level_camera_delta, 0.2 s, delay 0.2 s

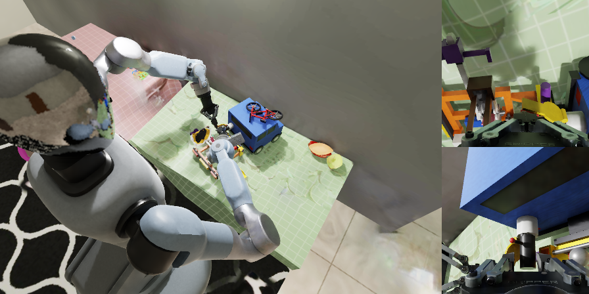R 17 1021 765, 3 60 80, 42 72 -55, 27. L -19 1026 779, 32 81 -48, 85 -3 52, 0. Camera 1122, 0 84 55, 100 0 0

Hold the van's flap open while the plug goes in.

R500502499500501500500 L500500500
